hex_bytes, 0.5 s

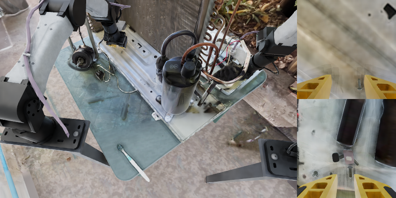R 348 687 458, -23 95 22, 71 1 70, 18. L -198 680 654, 2 98 22, 97 3 -22, 36. Camera 722, -6 89 45, 100 7 0

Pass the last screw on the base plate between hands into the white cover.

800800800800800800CC87D783F81E8027EA7C49DF
